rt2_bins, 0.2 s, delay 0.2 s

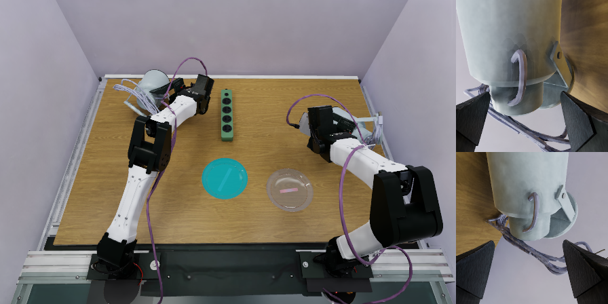R 364 -375 135, 60 -57 -56, 49 -30 82, 82. L 562 267 88, 51 81 -29, -32 -13 -94, 83. Camera -140 16 854, 53 -1 -85, -1 -100 1

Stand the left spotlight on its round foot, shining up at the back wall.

0 128 128 128 128 128 128 2 129 134 127 128 128 128 0
